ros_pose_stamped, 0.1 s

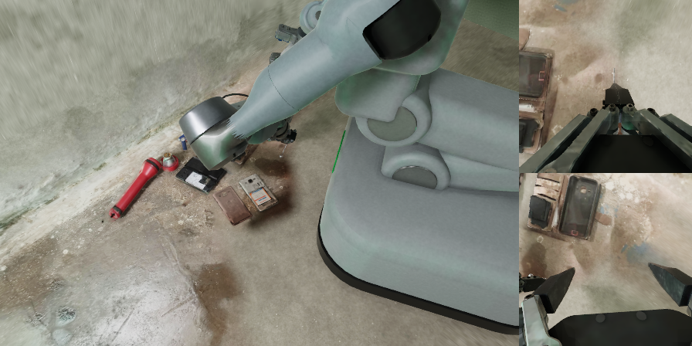R 276 -266 128, 28 6 -96, 18 -98 0, 101. L 215 -137 47, -6 -51 -86, -100 3 6, 0. Camera 3 780 1019, 20 -61 -77, -95 -32 0
right_pose: {position: {x: 0.2757, y: -0.2664, z: 0.1276}, orientation: {x: -0.985, y: -0.089, z: -0.145, w: 0.015}}
right_gripper: {position: 0.1014}
left_pose: {position: {x: 0.2153, y: -0.1372, z: 0.0469}, orientation: {x: 0.678, y: -0.684, z: 0.165, w: 0.210}}
left_gripper: {position: 0.0000}

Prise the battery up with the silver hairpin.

right_pose: {position: {x: 0.2758, y: -0.2666, z: 0.1277}, orientation: {x: -0.985, y: -0.089, z: -0.145, w: 0.015}}
left_pose: {position: {x: 0.2371, y: -0.1146, z: 0.0578}, orientation: {x: 0.719, y: -0.638, z: 0.165, w: 0.222}}
